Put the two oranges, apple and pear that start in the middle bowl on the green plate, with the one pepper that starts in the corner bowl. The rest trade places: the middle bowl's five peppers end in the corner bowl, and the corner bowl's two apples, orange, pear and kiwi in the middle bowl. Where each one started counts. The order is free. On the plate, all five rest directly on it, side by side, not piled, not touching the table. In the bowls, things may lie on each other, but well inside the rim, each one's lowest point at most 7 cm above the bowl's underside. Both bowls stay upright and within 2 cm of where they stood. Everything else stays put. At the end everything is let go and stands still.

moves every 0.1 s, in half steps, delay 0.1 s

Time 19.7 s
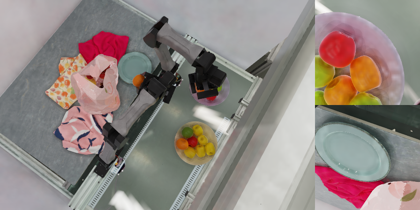C580 R474716321466583544462530413060 L558728328522597487403520485073

R453512556481516533500
R456514550483512530500
R456516540482512528500
R462516529484512527500
R468514525484510524500
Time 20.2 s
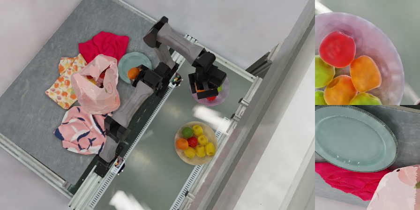C580 R467717331457581541453519414060 L558728328522597487403520485073

R473512522487508520500
R477512519487506517500
R476512515488506515500
R478512514488506515500
R482512509490504514500
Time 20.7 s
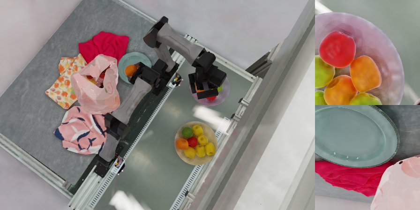C580 R463718335454579540449513415060 L558728328522597487403520485073

R492508505494502509500
R501504502497502502500
hold
hold
R500504500
R500504500
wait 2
R502504499
hold
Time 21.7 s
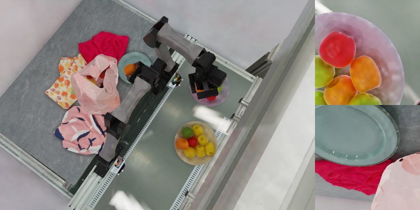C580 R462718335453579540448511415060 L558728328522597487403520485073

R500504500
R500506500
R499506498
R499506498
R499506498
R498534508496500505500 L508524490502500499494
R495562518494500506500 L519546481503498501494
R493576523494498509500 L522558479503498501495
R493588511499492503500 L520578480
R494584499510484496500 L520588483
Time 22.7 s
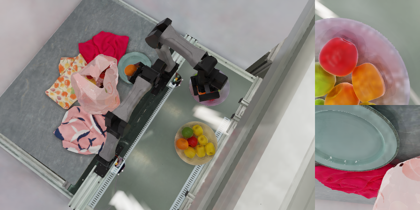C580 R462723337452579538447508415060 L561732325521597487403520485065

R496564490515484493500 L516578485
R489550493518486491500 L518570491
R482542497521490492500 L517562494501500494500
R475538494519492493500 L516560499
R484524527510500496500 L511560502
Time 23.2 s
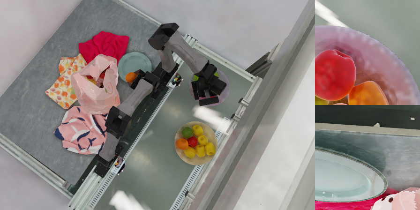C580 R459743333447579531451502413060 L563745323521597488403519485064

R491496539511500495500 L509544504
R499482539513502494500 L505528504
R502494525508500497500 L503518508
R502504511 L498516511
R501504509 L494518513506500501500
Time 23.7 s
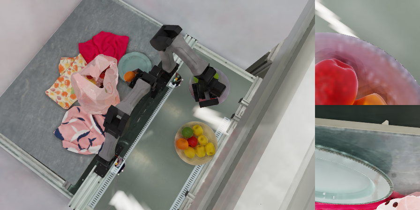C580 R458744336449579534452507413060 L565749321523596486403521484064

R502504506 L492518514507502503500
R502506506 L492518514507502503500
R500506504 L491518513507502503500
R500506504 L492518514507502503500
R500506504 L492518514507500503500
R500506504 L491518513507502503500
R500506504 L491518513507500503500
R500506504 L492516514507500503500
R500506504 L492516514506500501500
R499502503 L492516514506500501500
L492516514506500501500
